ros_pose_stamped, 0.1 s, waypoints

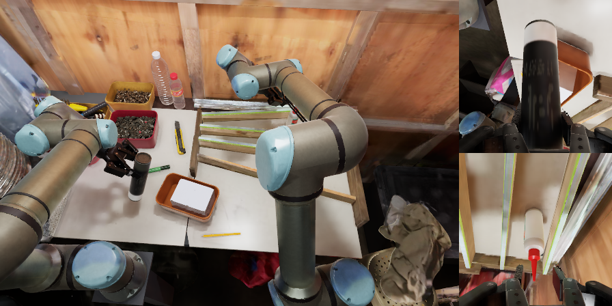R 649 -178 192, 11 -70 -71, 99 17 -1, 38. L 288 290 218, -24 -74 -62, 94 -3 -33, 48. Camera -120 -18 1007, 53 3 -85, 6 -100 1
right_pose: {position: {x: 0.6493, y: -0.1784, z: 0.1917}, orientation: {x: 0.594, y: 0.707, z: -0.249, w: 0.290}}
right_gripper: {position: 0.0379}
left_pose: {position: {x: 0.2880, y: 0.2900, z: 0.2177}, orientation: {x: 0.600, y: 0.673, z: -0.397, w: 0.173}}
left_gripper: {position: 0.0483}

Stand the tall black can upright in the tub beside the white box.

right_pose: {position: {x: 0.6492, y: -0.1783, z: 0.1915}, orientation: {x: 0.595, y: 0.707, z: -0.249, w: 0.291}}
right_gripper: {position: 0.0384}
left_pose: {position: {x: 0.2707, y: 0.2395, z: 0.2393}, orientation: {x: 0.717, y: 0.446, z: -0.466, w: 0.264}}
left_gripper: {position: 0.0082}
